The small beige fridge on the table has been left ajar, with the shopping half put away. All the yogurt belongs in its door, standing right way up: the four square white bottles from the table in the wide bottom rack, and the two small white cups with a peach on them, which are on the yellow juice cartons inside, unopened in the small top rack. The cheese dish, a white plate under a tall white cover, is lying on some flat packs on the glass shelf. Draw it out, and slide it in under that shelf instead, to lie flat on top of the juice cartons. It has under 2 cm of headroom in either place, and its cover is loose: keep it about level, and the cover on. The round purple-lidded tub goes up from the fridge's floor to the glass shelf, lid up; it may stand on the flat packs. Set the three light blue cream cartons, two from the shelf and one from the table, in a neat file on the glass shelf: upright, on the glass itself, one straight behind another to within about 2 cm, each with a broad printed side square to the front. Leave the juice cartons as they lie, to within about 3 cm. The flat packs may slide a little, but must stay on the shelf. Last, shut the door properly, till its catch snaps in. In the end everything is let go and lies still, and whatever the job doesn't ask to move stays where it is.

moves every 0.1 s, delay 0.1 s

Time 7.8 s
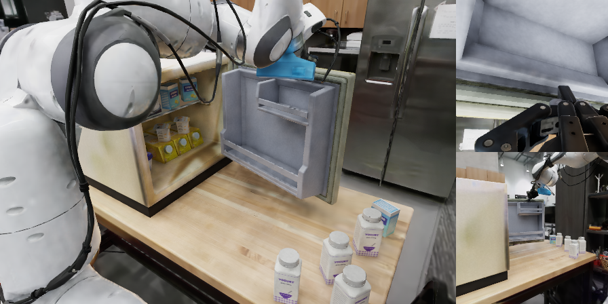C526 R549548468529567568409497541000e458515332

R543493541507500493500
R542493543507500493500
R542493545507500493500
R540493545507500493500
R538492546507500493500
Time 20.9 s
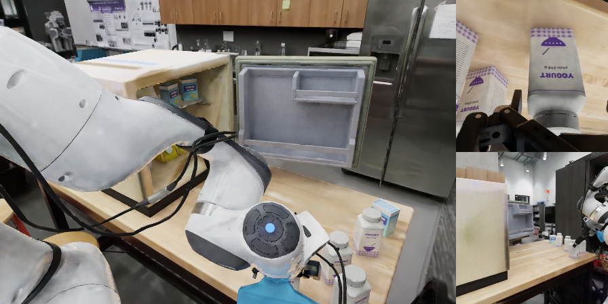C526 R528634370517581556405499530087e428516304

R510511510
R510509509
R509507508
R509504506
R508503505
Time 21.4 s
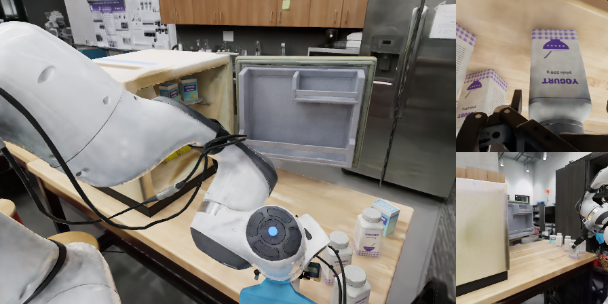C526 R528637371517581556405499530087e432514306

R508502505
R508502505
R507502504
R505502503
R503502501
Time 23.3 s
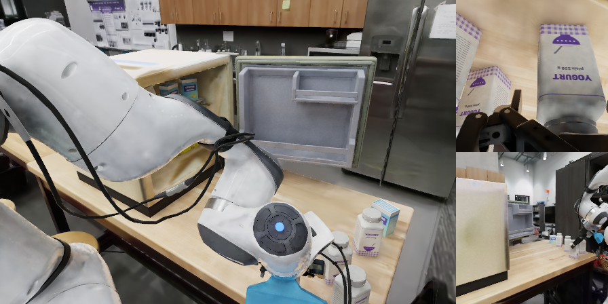C526 R531637373517582555404500529087e435514308

R497501499
R498501499
R498501499
hold
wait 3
R500500501500500500460
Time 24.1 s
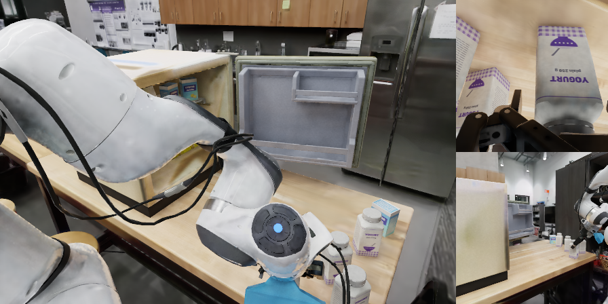C526 R530637372517582555404500529087e435514308

R500500500500500500460
R500500500500500500460
R500500500500500500460
R500500500500500500460
R500500500500500500460
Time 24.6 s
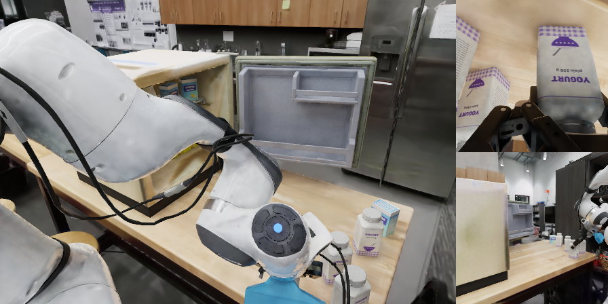C526 R530637372517582555404500529058e435514308

R500500500500500500460
R500500500500500500460
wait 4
R500487501
R500474501
R500451501
R501432500
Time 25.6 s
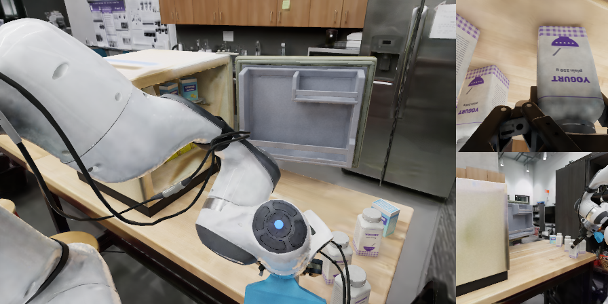C526 R530635373516582555404499529057e432514307

R502420504
R502415508
R502426525
R502438540
R503460549
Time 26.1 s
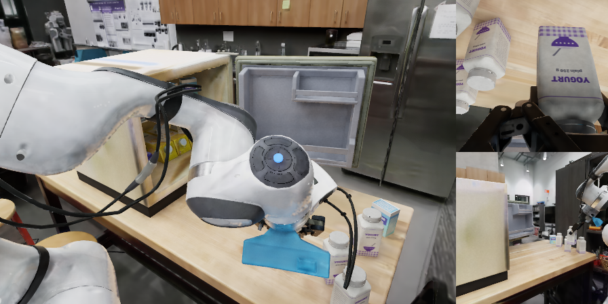C526 R530610378517580557404500528057e415520303

R505476551498500501490
R507486552
R509493540
R512493543
R514493547501501500490
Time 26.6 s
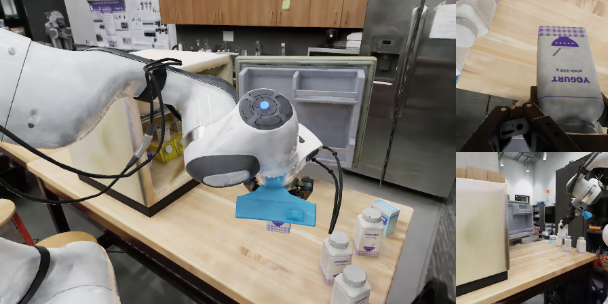C526 R528601393517581556404501527057e415519305

R513491554
R512492546
R511492548
R512491550
R512490556503502500490
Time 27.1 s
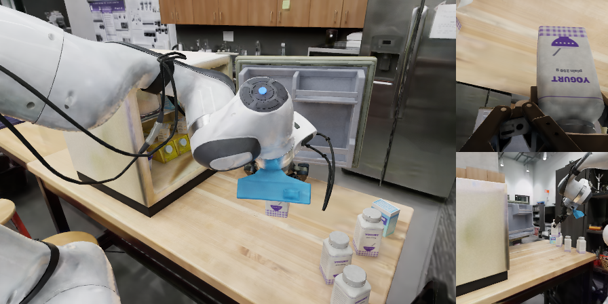C526 R528600406517581556404502527057e422517309

R511491547503501500490e533491517
R511492549503501501490
R511491551503502501490
R512490557503502500490
R511492547
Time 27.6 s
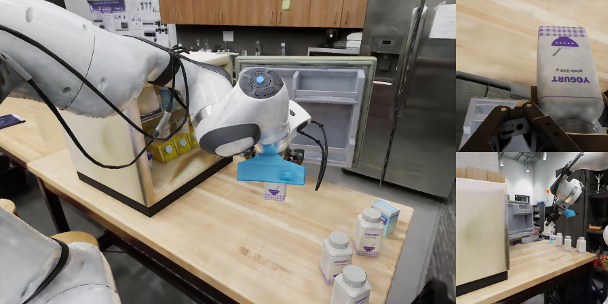C526 R529598418517580557404501527057e429515313

R511492549
R512492551
R512490556502502500490
R512492547
R512492548
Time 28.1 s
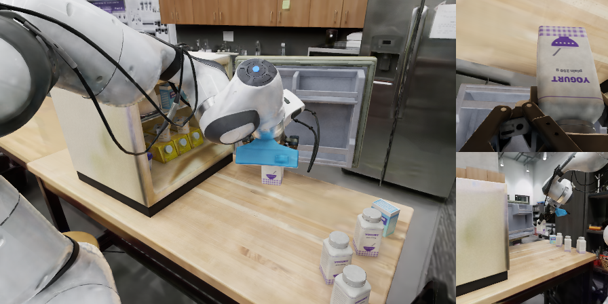C526 R529595435518579559404501528057e436513320

R513492550
R513489556502502499490
R513491546
R514491548503502500490
R515491549503502500490
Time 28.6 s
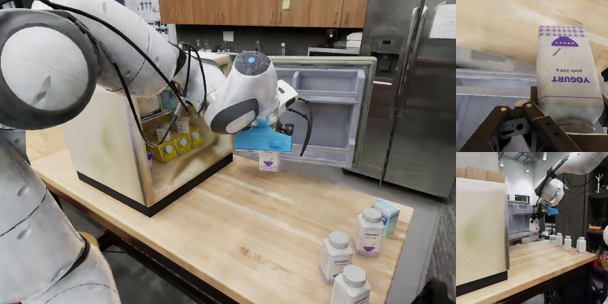C526 R528592449518578560404501528057e444513326

R515489555503502500490
R514491546503502500490
R513491548503502500490
R514491548503502500490
R513490548503502500490
